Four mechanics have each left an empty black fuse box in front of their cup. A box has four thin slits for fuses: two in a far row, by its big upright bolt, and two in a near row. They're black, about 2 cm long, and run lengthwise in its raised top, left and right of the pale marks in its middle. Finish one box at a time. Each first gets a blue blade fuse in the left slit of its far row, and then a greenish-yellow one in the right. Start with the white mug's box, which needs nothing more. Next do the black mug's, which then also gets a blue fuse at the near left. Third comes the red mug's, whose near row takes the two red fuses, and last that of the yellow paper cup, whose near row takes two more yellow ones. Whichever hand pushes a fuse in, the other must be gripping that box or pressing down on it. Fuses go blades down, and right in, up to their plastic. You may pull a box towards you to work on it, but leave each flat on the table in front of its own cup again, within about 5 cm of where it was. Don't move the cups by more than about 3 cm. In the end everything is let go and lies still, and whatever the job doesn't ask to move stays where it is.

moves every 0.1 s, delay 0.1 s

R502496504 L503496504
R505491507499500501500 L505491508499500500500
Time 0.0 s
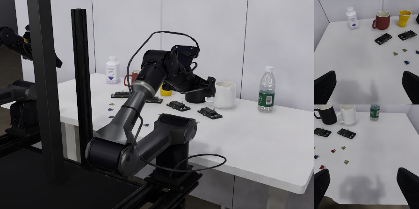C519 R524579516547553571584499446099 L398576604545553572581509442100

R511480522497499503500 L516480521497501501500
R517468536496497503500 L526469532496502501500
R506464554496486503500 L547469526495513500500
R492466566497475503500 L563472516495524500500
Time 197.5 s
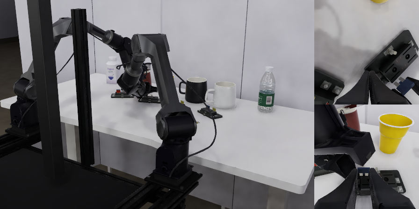C519 R483615637522538590597500476016 L478623643529595485558471424000

R506499501504500499490 L507485500502500496500
R506497500503501499490 L507485500502501496500
R506496500 L507485500502501497500
R505495499 L507485500502501497500
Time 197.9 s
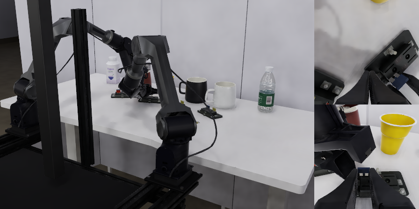C519 R484616638521536591597500477016 L478623643529595485558471424000

R505495499 L507485500502501496500
R505495499 L507485501502500496500
R505495499 L507485501503500496500
R505495499 L507485499502501497500
R505495499 L507485500502501496500
R504496499 L506485500502500496500
R502496500 L506485500502500496500
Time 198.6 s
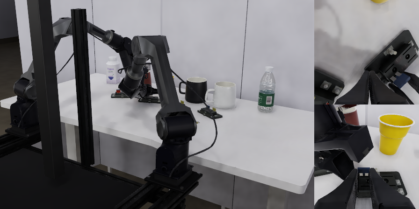C519 R485616637523535591597499476016 L478623643529595485558471424000

R501496500 L507485500502501497500
R501497500 L507485500502501497500
R501497500 L507485500502501496500
R501496500 L507485501502500496500
R501497500 L507485500502500496500
R501497501 L507485500502501497500
R501496501 L507485500502501497500
R500496500 L507485500502501496500
R500496500 L507485501502500496500
R500497500 L507485501502500496500
R501497501 L507485500502501497500
R501496501 L510472503505501494500
R500496500 L513458507508501491500
R500496500 L515454509509503489500
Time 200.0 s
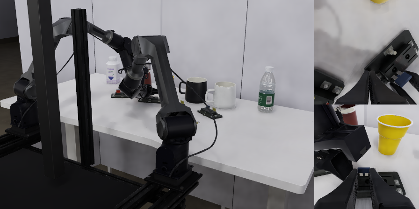C519 R485616637523535591597499476016 L479622644530595486558471424000

R500496501 L516455510510505487500
R501497501 L516465509510508487500
R501496500 L516472508509510487500
R500496500 L512481506507507490500
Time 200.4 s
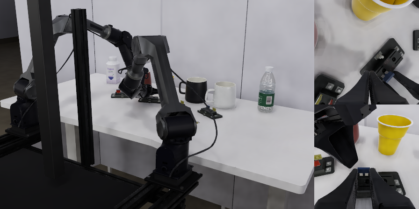C519 R485616637523535591597499476016 L482616646537592490549471418000

R500497500 L508486503504504493500
R500497500 L505494500502501497500
R501497501 L503500497500501499500
R501496501 L502505496499500500500
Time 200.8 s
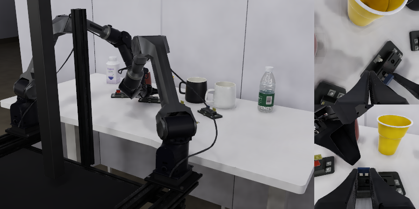C519 R485616637523535591597499476016 L482616646539592490546471416000

R500497500 L501508496498500500500
R500496500 L501508496498500500500
R500496501 L501507496498501500500
R501497501 L502503497499501500500
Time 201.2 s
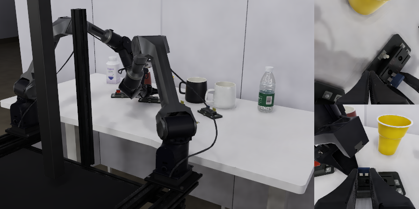C519 R485616637523535591597499476016 L480623644535593486548470417000

R501496500 L502501498
R500496500 L503499498
R500497500 L503499498
R500497500 L503499498
R501496501 L503499498
R501496501 L503499498
R500497500 L503498498
R500497500 L503499499
R500496501 L502499500
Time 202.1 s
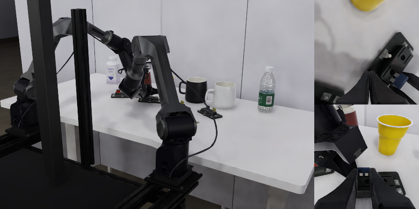C519 R485616637523535591597499476016 L480623644535592486547469418000

R501497501 L501499500
R501497500 L502499500
R500496500 L502499500
R500496500 L502499500
R500497500 L502499500
R501497501 L502499500
R501496501 L501499500
R500496500
R501501501 L500501499500500501500
R502505501501499501490 L498504499
R503506501 L498503499
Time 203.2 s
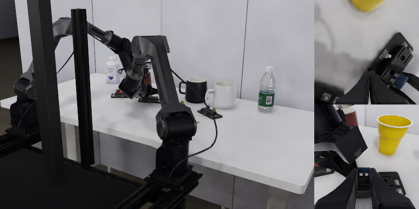C519 R485616638522534591597500476016 L480623644536592486547469418000

R502506500 L498503499
R501504500 L498503499
R501502500 L499503499
L498503499
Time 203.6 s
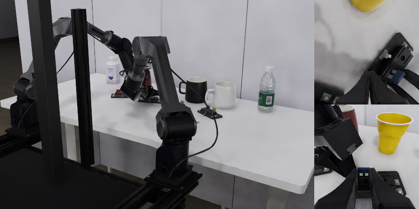C519 R486617638522534591597500477016 L480623644536592486547469418000

L498503499
L499503499
L499503499
L498503499
L498503499
L499503499
L498503499
L498503499
L498503499
L499503499
R500503500500499499490 L495511497498501503500
R499505500 L492519495497501505500
R499505500 L491520495497501505500
R500504501501500500490 L491520495497501505500
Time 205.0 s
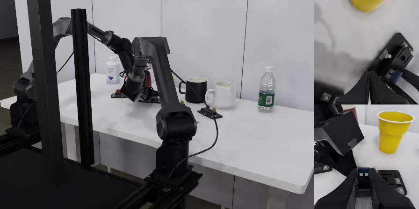C519 R485619638521534592597499478016 L480623644536592486547469418000

R500503501502500500490 L491520495497501505500
R500503501 L491519495497501505500
R499503501501499500490 L490522494497501506500
R500504501 L489524494497501507500
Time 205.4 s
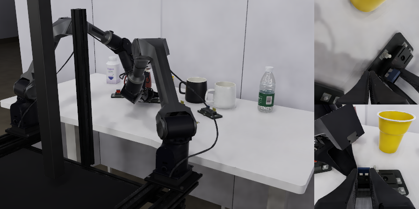C519 R485619638521532592598500478016 L480623644536592486547469418000

R500504500 L489524494497501506500
R500505500 L490523494496501506500
R500505499 L490523494496501506500
R500505499 L490523494497501506500
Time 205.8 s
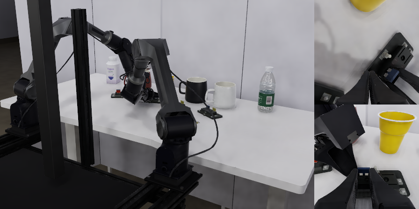C519 R485619638521531593598500478016 L480623644536592486547469418000

R500505499 L496509497499500502500
R500505499 L502496500500500499500
R500505499 L501498500
R500504499
R500504499
R500504499
R500504499
R500504499
R500504499
R500504499
R500504499
R500504499
R500503499
R500503499
R500503500
R500503500
R500503499
R500503499
R500503500
R500503500
R500503500 L496510497499501503500
R501502500 L491519495497501505500
R501503500 L490522494497501506500
R501504500 L489524494497501507500
R501503500 L489524494497501506500
R501503500 L490523494496501506500
R501503500 L496509497498500502500
R501503500 L502496500500500499500
R501503500 L501498500
R501503500
R501503500
R501503500
R501503500
R501503500
R500502500
R500502500
R501503500
R500502500
R500502500
R500502500
R500502500
R501502500 L495510497499501503500
R501502500 L491519495498501505500
R501503500499499501490 L490522494497501506500
R501503500 L489524494497501507500
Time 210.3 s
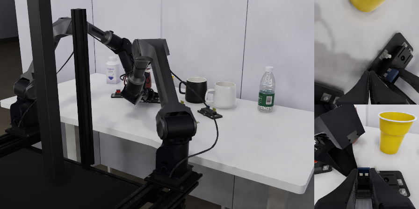C519 R485619639520531593598500479016 L480623644536592486547469418000

R501503500 L489524494497501506500
R501503500 L490523494497501506500
R501503499 L496509497498501503500
R501502499 L502495501500500499500
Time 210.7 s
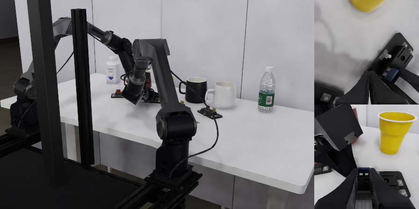C519 R486619639520531593598501479016 L481623644536592486547469418000

R501502499 L501498500
R501502499
R501502499
R501502499
R501502499
R501502499
R501502499
R501502499
R501502500
R501502499
R501502499
R501502499
R501502499
R500497500
R500492500501500500490
R500493500
R500494500
R500494500
R500494500
R500494500
R500494500
R500494500
R499495500
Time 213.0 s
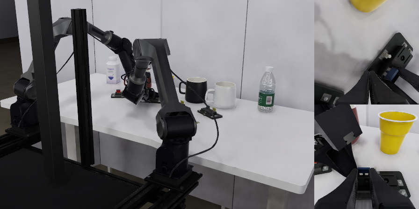C519 R486619639519531593598501480016 L481623644536592486547469418000

R499496500
R499496500
R499496500
R499496500
R499496500
R499496500
R499496500
R499496501
R499496501
R499497501
R499497501
R499496501
R499497501
R499497501
R499496501
R499497501
R499497501
R499496501
R499496501
R499497501
R499497501
R499496501
R499496501
R499497501
R499497501
R499496501
R499496501
R499497501
R499497501
R499496501
R499497501
R499497501
R499497501
R499497501
R499496501
R499497501
R499496501
R499497501
R499497501
R499496501
R499497501
R499497501
R499497501
R499496501
R499496501
R499497501
R499497501
R499497501
R499497501
R499496501
R499497501
R499497501
R499497501
R499497501
R499497501
R499497501
R499497501
R500497501
R500497501
R500497501
R500497501
R500497501
R500497501
R500497501
R500497501
R500498501
R500498501
R500498501
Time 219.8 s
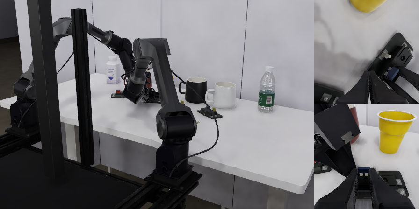C519 R486619639519532593598501479016 L481623644536592486547469418000

R500498501
R500498501
R500490501 L500493500
R500482501 L500487500
R499474501 L500477500
R499467501 L501467500
R497474499499502500490 L503464501503495500500
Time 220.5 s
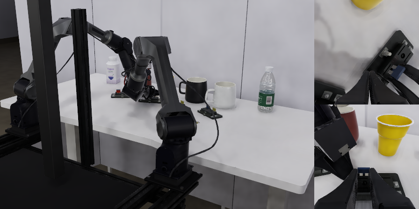C519 R487615638520533592598500479016 L479622644533593484547469418000

R494483496497504501490 L504462502506491501500
R492492496496504501490 L505467502506489501500
R490496497496503502490 L506472501506490501500
R493498500500501501490 L506481501503494498500
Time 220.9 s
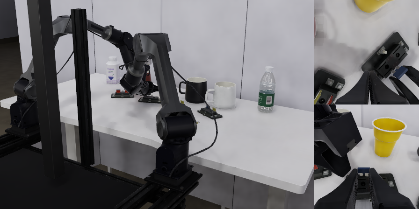C519 R486614637525538589596499473016 L479617644529595490556475421000

R496500503503499500490 L507488501500497495500
R497501504505497500490 L507490502499499493500
R498504504505497499490 L506493501499500493500
R500503503503498499490 L505493502499499494500
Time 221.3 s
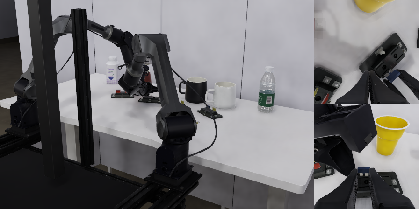C519 R485614637523536590597500475016 L480617643530595489556473422000

R501502502 L505492503500499495500
L505489503501498496500
L505488503501498496500
L505488503501498496500
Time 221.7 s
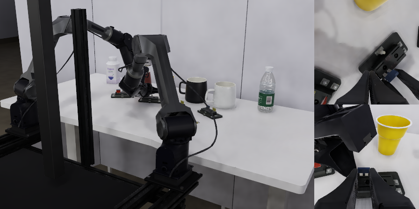C519 R485615637523536590597500476016 L480619643530594488556472422000

L505488503501498496500
L505488503501498496500
L505488503501498496500
L504489503501498496500
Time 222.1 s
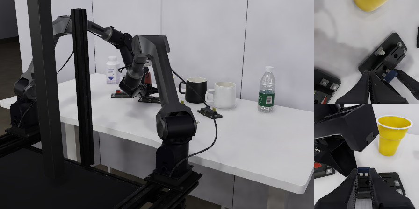C519 R485615638522535591597500476016 L480618643531594487556471422000

L503490503502499497500
L502491503
L501493501
L501494501
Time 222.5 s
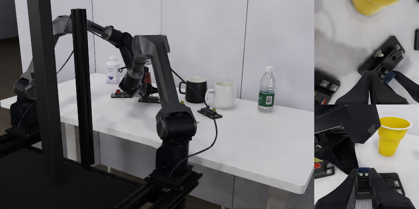C519 R485615638523535591597500476016 L481617643533594488556471423000

L501494501
L501494501
L501494501
L501494501
L501494501
L500496500
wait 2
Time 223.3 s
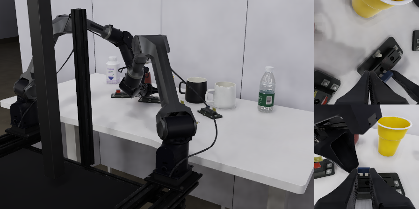C519 R485615638523535591597500476016 L481616644534593489556471423000

hold
hold
R501505500500499500490 L500507501
R502509500501498499490 L500514502499500501500
R502509500 L500519501
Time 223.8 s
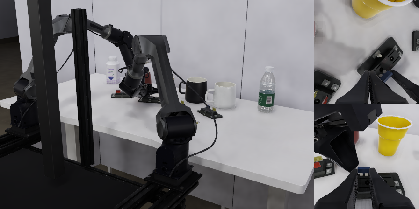C519 R485617638522535591597500477016 L481617644534593490556471422000

R502507500 L500523500498501502500
R500503500 L499522500497500502500
R500500501 L499519499497500502500
L497516499498500502500
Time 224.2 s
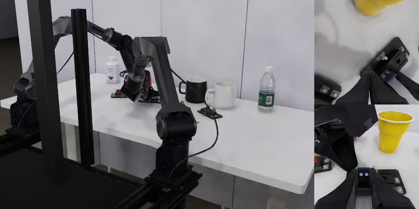C519 R486618637521534591597499478016 L481621644533594489556471423000

L496516498498501503500
L494519497497501504500
L493522496496501505500
L492520496497501505500
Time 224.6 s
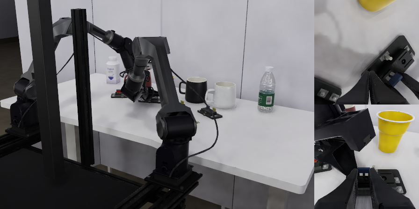C519 R486618637521534591597499478016 L481623644532594488556471423000

L491522495496501505500
L491522495496501505500
L492521495497501505500
L496512498498500503500
L500503500499500500500
L499504500
L499506499
L499506499
L499506499
L499506499
L499506499
L499505499
L499505499
L499505499
L499505499
L499505500
L499504500
L499504499
L499504499
L499504500
L499504500
L499504499
R500501500 L495512497498500503500
R499503501501500500490 L491519495497501505500
R499503501 L491520495497501505500
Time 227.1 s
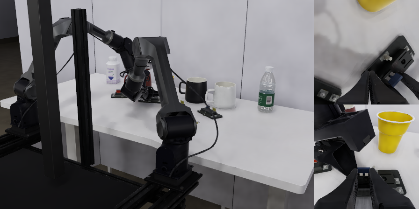C519 R486618638521534592597499478016 L481623644533594487556470423000

R500503501 L491521495497501506500
R500502501502499500490 L490523494497501506500
R499503501 L489525494496501507500
R500503500 L489524494496501507500
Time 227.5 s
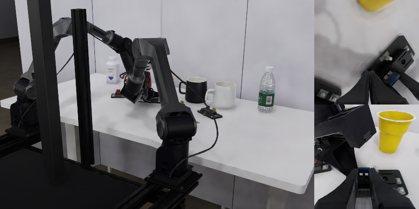C519 R486619638521532592598500478016 L481623644533594487556470423000

R500504500501500500490 L489524494497501507500
R500504499 L489524494497501506500
R501505499 L490524494497501506500
R500505499 L490524494496501506500
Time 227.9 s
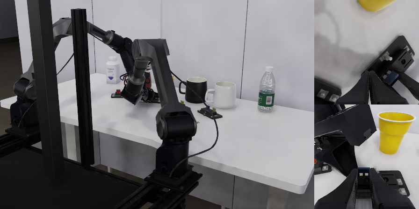C519 R486619639521530593598500478016 L481623644533594487556470423000

R500505499 L489524494497501506500
R500505498 L495510498499500503500
R500505498 L502496501501500499500
R500505498 L501498500
R500505498
R500505498
R500505498
R500505498
R500504499
R500504499
R500504499
R500504499
R500504499
R500504499
R500504499
R500504499
R500504499
R500503499
R500503499
R500503499
R500503499
R500503499
R500503499
R500503499
R500503499
R500503499
R500502499
R500502499
R500502499
R500502499 L496510498498500503500
R500502498 L491519496497501505500
R500503498 L489524494496501507500
R500503498 L487530492495501508500
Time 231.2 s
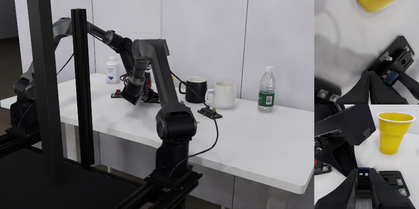C519 R486619639521530593598500478016 L481623644533594487556470423000

R500503498 L488528492495501508500
R500503498 L488527492496501507500
R500503498 L495511496498500503500
R500503498 L502495501500500499500
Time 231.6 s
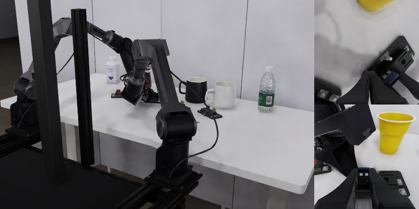C519 R486619639521530593598501478016 L481623644533594487556470423000

R500503498 L501497500
R500503499
R501503499
R501502499
R500503499
R500503499
R501502499
R501503499
R501503499
R500503499
R500503499
R501503499
R501503499
R500503499 L496510498499500502500
R500503500499499499490 L492519496497501505500
R500503500 L489525494496501506500
R500504500 L487530492495501508500
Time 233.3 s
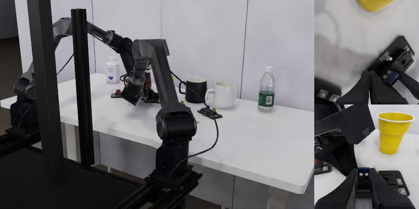C519 R486619638521529593598500478016 L481623644533594487556470423000

R499504500 L488528492496501507500
R499504500 L488527492496501507500
R499504500 L495511496498500502500
R499504500 L502495501501499498500
R499504500 L502497500
R499504500
R500503500
R499503500
R499503500
R500503500
R500503500
R500503500
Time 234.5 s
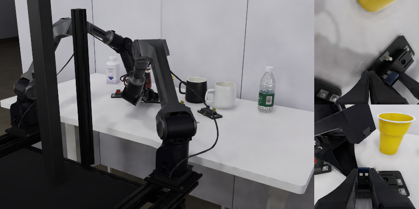C519 R486619638521529593598500478016 L481623644533594487556470423000

R499503500
R500503500
R500502500
R500502500
R500502500
hold
R500497500
R500492500501500500490
R500492500
R500493500
R500493500
R500493500
R500494500
R500494500
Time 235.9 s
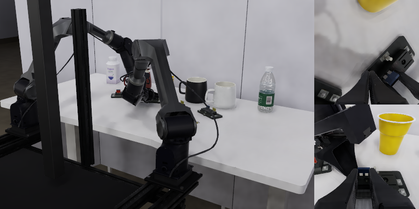C519 R486619638521529593598499479016 L481623644533594488556470423000

R500494500
R500494501
R500494501
R500494501
R500494501
R500494501
R500494501
R500495501
R500495501
R500496500
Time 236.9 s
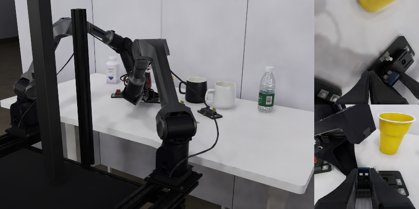C519 R486619638520530593598499479016 L481623644533594488556470423000

R500496500
R500496501
R500496501
R500496501
R500496501
R500496501
R500496501
R501496501
R501496501
R501496501
R500497501
R500496501
R500497501
R501497501
R501497501
R500497501
R500497501
R500497501
R500497501
R500497501
R500497501
R501497501
R501497501
R501497501
R500497501
R500497501
R500497501
R501489501 L500494500
R500481501 L500487500
R500474501 L499478500
R500466502 L500468500
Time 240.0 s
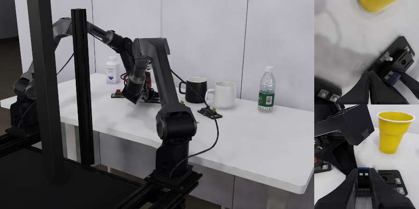C519 R486618638520532592598500479016 L481623644532594488557470423000

R498470500500502500490 L501466500502500500500
R497478498498504501490 L501468500505499500500
R494487498497504501490 L501475500505499500500
R492490500497504502490 L502480498505500500500
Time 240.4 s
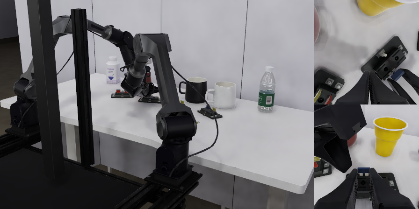C519 R486615636524538590597499475016 L480616645531595491558474423000

R494492503501501501490 L503490497502501499500
R498494506505499500490 L503497498499501497500
R499495507507498499490 L503501498498501496500
R500499506506498499490 L504502499498501495500
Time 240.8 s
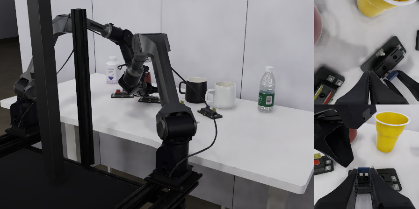C519 R484615636523539589597500475016 L480616644531595491558474423000

R502499504505499498490 L505500500498501496500
R503496504504500498490 L504498501499501497500
R503493504504500498490 L503496500
R502492503504501498490 L503495500
